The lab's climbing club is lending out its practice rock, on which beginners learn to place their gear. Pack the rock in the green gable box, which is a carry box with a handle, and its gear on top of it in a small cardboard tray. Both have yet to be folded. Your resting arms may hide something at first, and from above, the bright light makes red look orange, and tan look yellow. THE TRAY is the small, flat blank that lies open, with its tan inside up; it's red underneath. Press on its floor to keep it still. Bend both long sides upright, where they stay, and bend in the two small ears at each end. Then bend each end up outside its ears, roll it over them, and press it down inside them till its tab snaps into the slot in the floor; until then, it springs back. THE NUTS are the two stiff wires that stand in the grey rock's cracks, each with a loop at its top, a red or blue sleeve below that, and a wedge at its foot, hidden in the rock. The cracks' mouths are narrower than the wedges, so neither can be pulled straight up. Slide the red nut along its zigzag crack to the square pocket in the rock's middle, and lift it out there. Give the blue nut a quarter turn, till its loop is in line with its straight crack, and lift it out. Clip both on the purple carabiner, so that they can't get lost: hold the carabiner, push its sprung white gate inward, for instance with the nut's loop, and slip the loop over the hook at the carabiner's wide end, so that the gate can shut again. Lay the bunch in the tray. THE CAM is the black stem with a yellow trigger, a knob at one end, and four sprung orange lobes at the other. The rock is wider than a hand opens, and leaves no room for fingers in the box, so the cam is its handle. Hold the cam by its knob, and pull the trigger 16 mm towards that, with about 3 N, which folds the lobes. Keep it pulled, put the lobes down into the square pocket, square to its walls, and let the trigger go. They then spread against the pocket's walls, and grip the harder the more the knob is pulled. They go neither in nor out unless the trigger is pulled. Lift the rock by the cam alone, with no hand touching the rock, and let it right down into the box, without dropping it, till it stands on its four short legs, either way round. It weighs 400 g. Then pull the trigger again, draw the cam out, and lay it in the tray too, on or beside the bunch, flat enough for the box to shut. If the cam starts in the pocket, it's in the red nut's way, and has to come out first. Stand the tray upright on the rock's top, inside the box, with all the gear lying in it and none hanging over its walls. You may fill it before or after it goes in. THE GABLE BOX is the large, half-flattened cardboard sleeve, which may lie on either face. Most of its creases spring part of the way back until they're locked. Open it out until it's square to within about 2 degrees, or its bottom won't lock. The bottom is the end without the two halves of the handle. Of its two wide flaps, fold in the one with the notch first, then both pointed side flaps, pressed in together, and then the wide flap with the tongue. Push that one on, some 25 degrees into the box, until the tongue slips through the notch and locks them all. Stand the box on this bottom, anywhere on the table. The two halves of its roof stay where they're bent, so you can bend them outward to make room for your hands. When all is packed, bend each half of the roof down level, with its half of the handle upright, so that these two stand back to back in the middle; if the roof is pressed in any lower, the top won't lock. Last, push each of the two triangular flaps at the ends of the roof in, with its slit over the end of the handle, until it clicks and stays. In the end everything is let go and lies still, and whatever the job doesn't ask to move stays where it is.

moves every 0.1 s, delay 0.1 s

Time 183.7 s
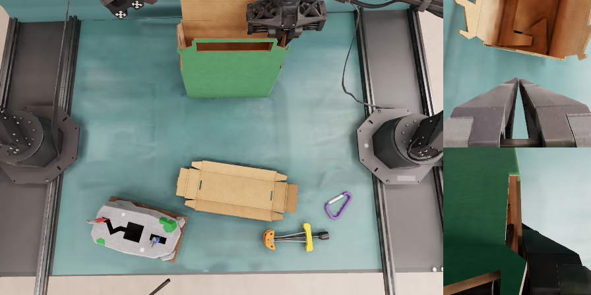C578 R534633332505600493600495503002 L474596330541591509521500402000

L543501496500505504500
L541500497500504504500
L537512498499504505500
L533523499499505505500
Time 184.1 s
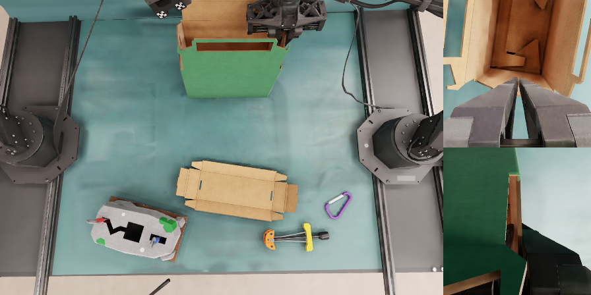C578 R534633332505600493600495503002 L489596330537593506517500401000

L526525499500505505500
L514530500500504504500
L504535501500504504500
L499542502499504504500
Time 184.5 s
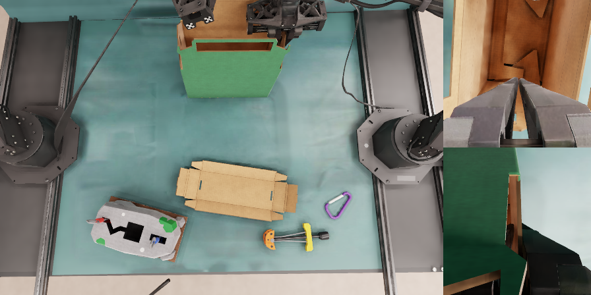C578 R534633332505600493600495503002 L496605330533594504513500401000

L497534502499503504500
L497518516503501502500
L498506529506501501500
L498503526506500500500
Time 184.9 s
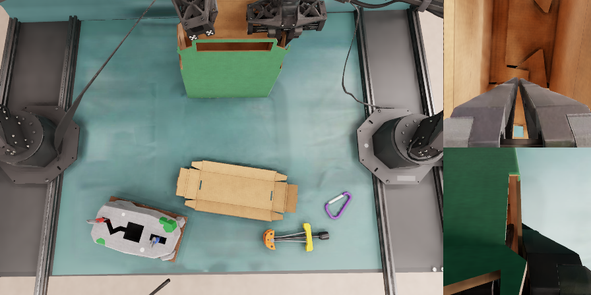C578 R534633332505600493600495503002 L496614333530595504510501401000

L498501530506500500500
L500501534508501500500
L499504540509501500500
L498507544509500500500
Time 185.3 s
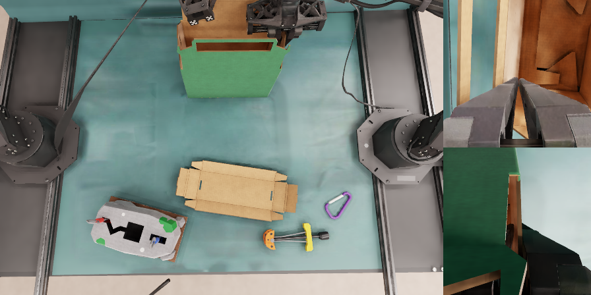C578 R534633332505600493600495503002 L496615344530595511510509401000

L498509544509500499500
L497510545510500500500
R500501497 L496501520506500500500
R500501497 L495491493
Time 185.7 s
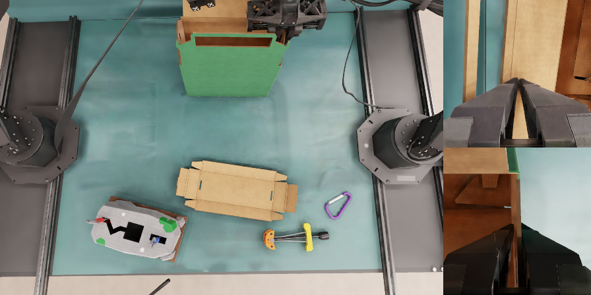C578 R534633332505600493600495501002 L496618356530593520510517402000

R501501498 L499484470500501499500
R502501499 L501481456498502499500
R502501500 L501481452497502499500
L499485462
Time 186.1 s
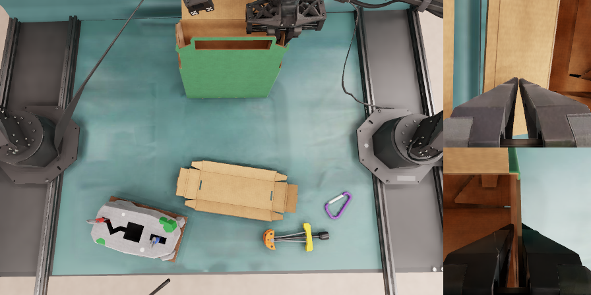C578 R534633332505600493600495503002 L496616350530594519511516402000

R502501500 L498490462498502499500
R502501501 L498492460497501499500
R502501501 L499493464
R502501500 L499494461497502499500
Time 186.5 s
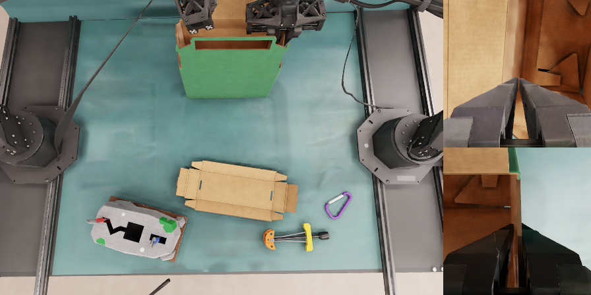C578 R534633332505600493600495503002 L496614338530594515511513401000

R502501500 L498495458497502500500
R502501500 L498495463
R502501501 L499496461497501500500
R502501501 L498497459497501499500
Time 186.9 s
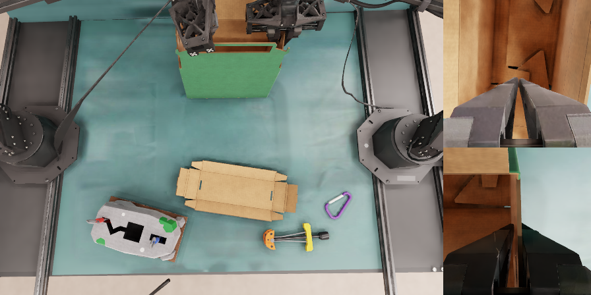C578 R534633332505600493600495503002 L497614326530595511510509401000

R502501501 L497498464
L498501462497502499500
R502501501 L498504459496501499500
L498503465
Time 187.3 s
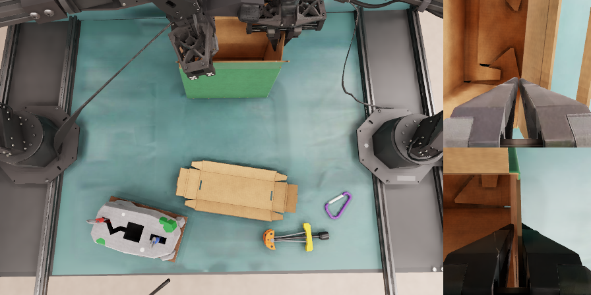C578 R534633332505600493600495503002 L497615314530595508511505401000

R502501500 L498505463498502500500
R502501500 L498507460497502500500
R502501500 L498507465497502500500
R502501500500501500523 L498489481
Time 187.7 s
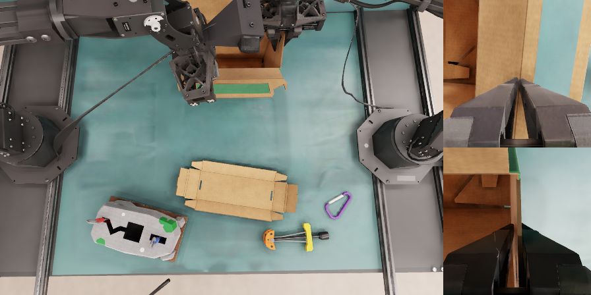C578 R534633332505600493600495503002 L497617302530595504511501401000

R502501500500501500523 L498470499500500499500
R501499501500501500516 L499461508
R500475504501501501500 L499454511
R499451507502501503500 L499450512
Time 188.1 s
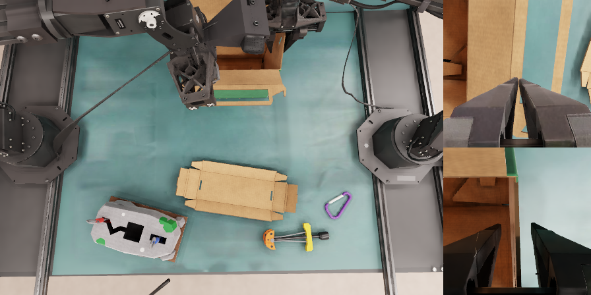C578 R534633331506599492600494503024 L497610300529596503510500401000

R497445508502501503500 L487465499
R498449508502501502500 L476482486
R499459508 L470489479
R511464503 L467492474500503500500
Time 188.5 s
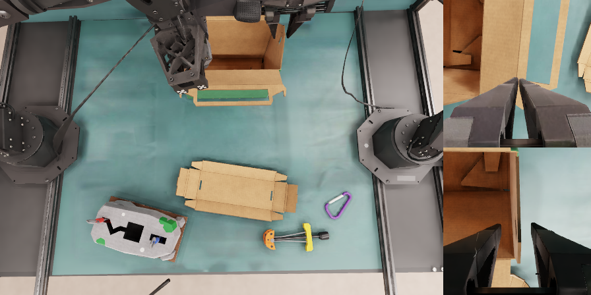C578 R533619332506600492600494504024 L493599301530595503512499401000

R520469500 L467496475
R524470498502502502500 L470498479
R519478499502502502500 L480499486
R516484499 L483500488
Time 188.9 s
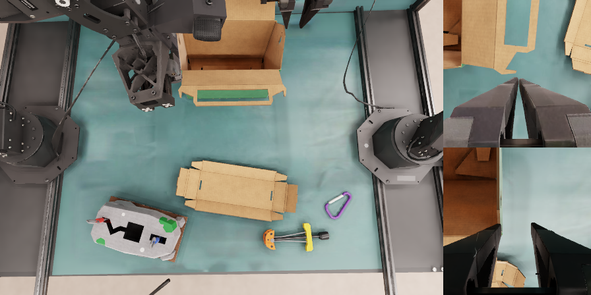C578 R538610331506600492600495504024 L483597294531595502510499400000

R514486498 L484501490
R514486498 L484501489
R513487499 L486501490
R511489500 L487502492
